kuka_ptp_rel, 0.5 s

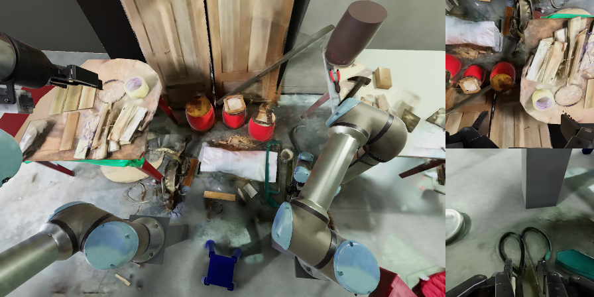R joints 60 -6 110 -157 -107 -16, 249 -396 111, -64 4 -77, 11 99 -4, 34. L joints 73 -126 113 -104 -81 -15, 375 387 953, 47 3 -88, -2 100 2, 88. Camera 79 0 1292, 38 6 -92, 7 -100 -4

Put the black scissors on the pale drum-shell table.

R: PTP_REL {A1 -0.92, A2 6.67, A3 -3.81, A4 -1.01, A5 -1.52, A6 -2.70}
L: GRIP(87.6)
